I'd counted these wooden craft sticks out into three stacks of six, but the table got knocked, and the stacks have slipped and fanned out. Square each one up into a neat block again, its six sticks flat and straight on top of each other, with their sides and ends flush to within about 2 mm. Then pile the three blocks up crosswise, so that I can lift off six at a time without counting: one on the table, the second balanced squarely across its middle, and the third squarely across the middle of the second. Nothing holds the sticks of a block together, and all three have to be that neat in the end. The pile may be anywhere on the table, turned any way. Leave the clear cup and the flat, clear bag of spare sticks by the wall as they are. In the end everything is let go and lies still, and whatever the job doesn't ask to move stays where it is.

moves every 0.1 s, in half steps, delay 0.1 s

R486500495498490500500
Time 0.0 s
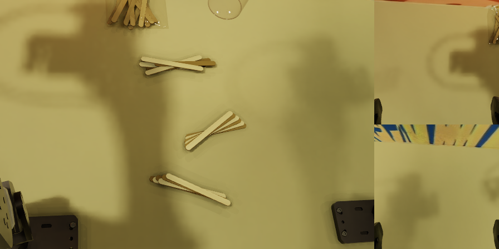C564 R628602361497588546599498511098 L452602342496589545599499511098

R473500489496482500500
R438498475490458497500
R407494468488436497500
R381502461488416495500
R367510460490406495500
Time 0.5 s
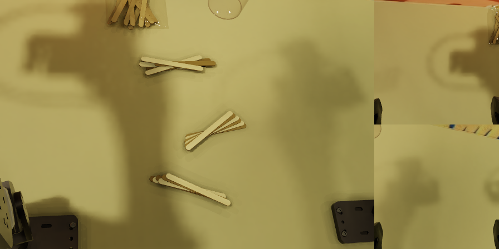C564 R618605355490593535595499531098 L452602342496589545599499511098

R360542453489400491460
R361572449487398489460
R363606445486398484466
R365622444486400482484
R369630442488400479493
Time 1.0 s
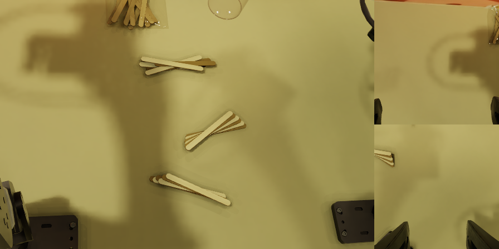C564 R589618344480597514554499584047 L452602342496589545599499511098

R373632443492402477500
R377630445497400476500
R379630445501400474500
R389622450504406476500
R398614453506412477500
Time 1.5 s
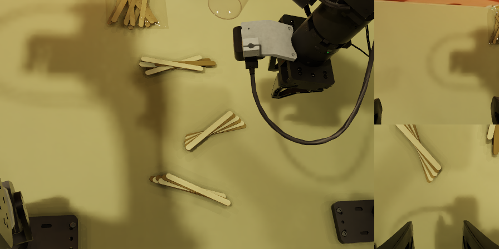C564 R557649331493600498484501599044 L452602342496589545599499511098

R427584468506432483500
R444556482507446489500
R460516502508468501500
R469496511508482505500
R477490510505488507500
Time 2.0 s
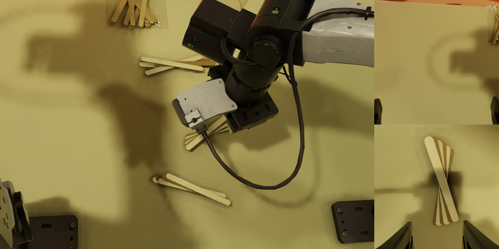C564 R550662325505600498456504589044 L452602342496589545599499511098

R479492508503492506500
R481494506504492504500
R481494504504494504500
R483494504502494504500
R490498503
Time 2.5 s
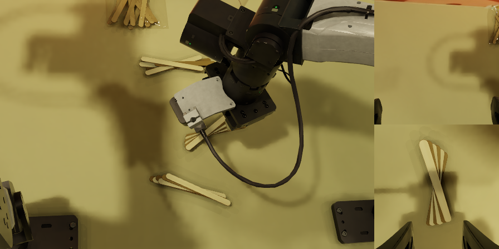C564 R548661326503600500453502588044 L452602342496589545599499511098

R494500501
hold
hold
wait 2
R500510496
R499522494
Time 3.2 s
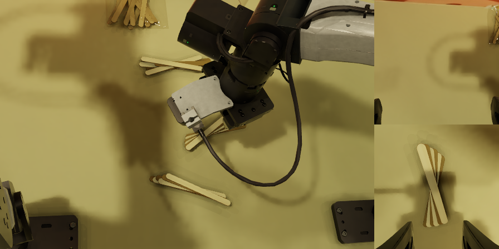C564 R546661326502600501451500587044 L452602342496589545599499511098

R503540488
R514558481497498494500
R522570478495498491500
R524572480495500491500
R524564484495500491500
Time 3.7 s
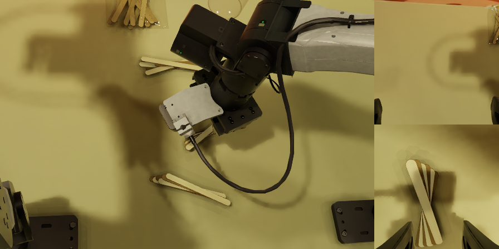C564 R544670326498600502450497586044 L452602342496589545599499511098

R524556484495502491500
R524544486495502491500
R524534486497502492500
R522528486497502494500
R522524486497502494500
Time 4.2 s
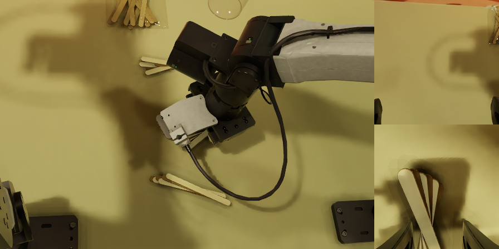C564 R544676326499600502450498586044 L452602342496589545599499511098

R524522486497502492500
R523518488497502492500
R521518488497502492500
R521516490497502494500
R521516490497502494500
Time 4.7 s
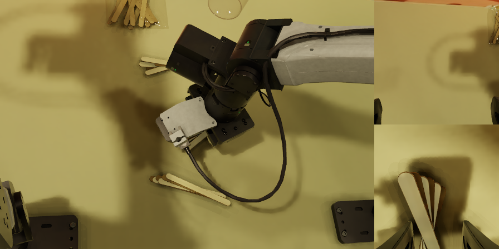C564 R545677325500600501449499586044 L452602342496589545599499511098

R517512492497502494500
R517512492497502494500
R517512492496502496500
R517508492496502496500
R517506492497502494500
R517506492497502494464
R515506492496502496464
R513506495498502496484
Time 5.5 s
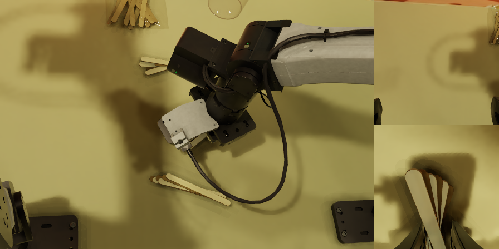C564 R545677325501600501449500586017 L452602342496589545599499511098

R513506495
R511506495
R511506495
R511496495
R513486495
R508458497
R506432499
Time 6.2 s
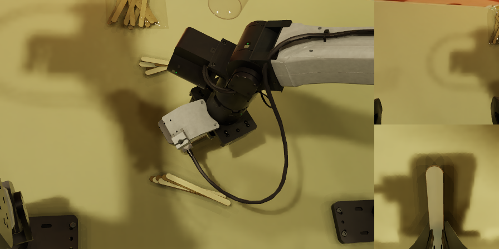C564 R548677323505600499449504586009 L452602342496589545599499511098

R471424509503500508500
R438422520506496517500
R399438528506488517500
R372462531505482511500
R387494526501482506500
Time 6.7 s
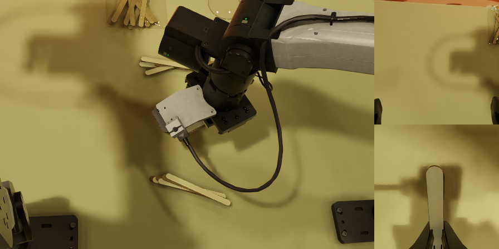C564 R539667326503600500447502585009 L452602342496589545599499511098

R420508518500484502500
R459512510500488502500
R473516507502492504500
R486524503502494504500
R490532501
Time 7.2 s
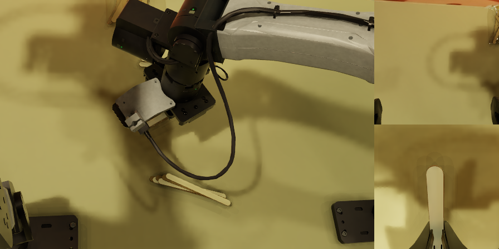C564 R527671329503600500442502581009 L452602342496589545599499511098

R500532498
R507528495
R504518496
R502508496
R502504498
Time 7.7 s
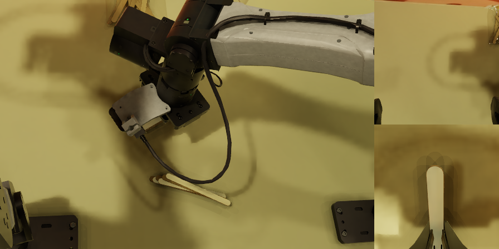C564 R526675329502600500442501581009 L452602342496589545599499511098

R502504498
R502504498
R502504498
R500504498
hold
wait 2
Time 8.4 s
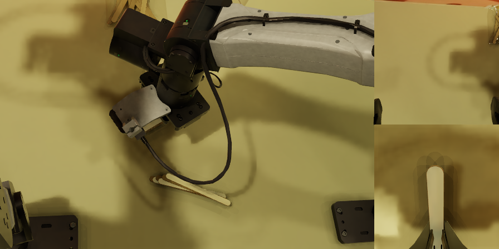C564 R527676329502600500441501580009 L452602342496589545599499511098

hold
hold
R500500500500500500540
R500500500500500500540
R500500500500500500520
hold
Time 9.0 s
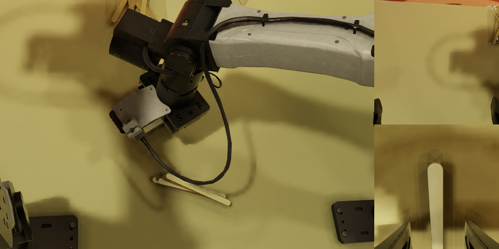C564 R527676329502600500440501580048 L452602342496589545599499511098

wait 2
R500488500
R500476500
R498444502 L516500504498508500500
R492414503 L534500506494516499500
R495410510503510510500 L571512515488536501500
R509420513505520513500 L600518525488554503500
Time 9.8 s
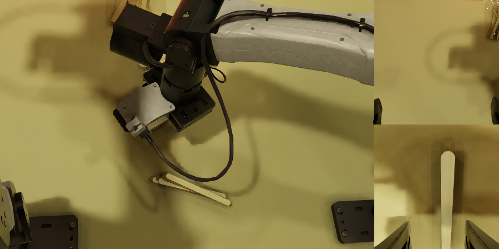C564 R529671328507600498441505580048 L456604342500591541600498506098

R551436515505546511500 L627544531485570507500
R587444515505570509500 L642568531483578508500
R620454525505594509500 L648602531479582512460
R632462528505608509500 L648624530476582516460
R640466527505616507500 L648634528478582520467
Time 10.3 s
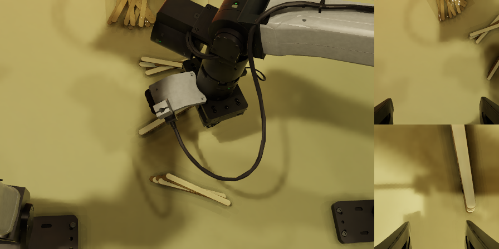C564 R547666330506600498474504597048 L489620350515597522587498451059

R638468524505618507500 L646634525480584522485
R638472524507620507500 L642632525483584524493
R638474524507620507500 L642632529487586525500
R628478523507612507500 L635614536494582523500
R617480520507604507500 L628594542500578520500
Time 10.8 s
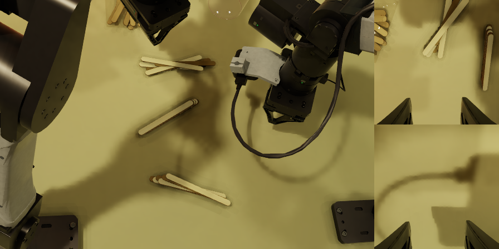C564 R578664334505600496546501589048 L521651353505600497548495412045

R587482515508582505500 L597564538505562515500
R561484512506562505500 L569542531507546509500
R531486507506538505500 L534514524508528505500
R516486504506522505500 L516498520508516501500
R506486503506512505500 L508492515506508501500
